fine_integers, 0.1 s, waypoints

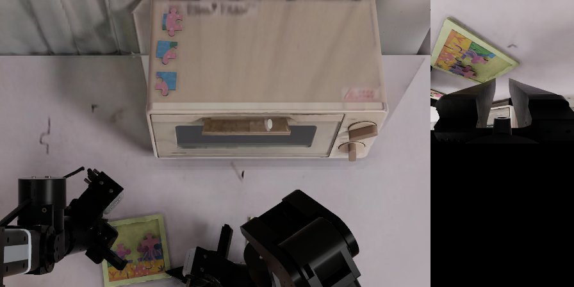R 271 61 12, 23 91 -34, -97 24 0, 0. L 345 166 38, 37 -38 -85, 66 75 -4, 19. Camera 7 3 1112, 41 -1 -91, -3 -100 0
27141,6063,1204,-12482,15923,8722,0,34498,16604,3803,9148,24487,-3222,1910

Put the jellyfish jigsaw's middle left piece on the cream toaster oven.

27098,6083,1207,-12479,16050,8682,0,33100,15289,3897,12304,22613,-4540,2010
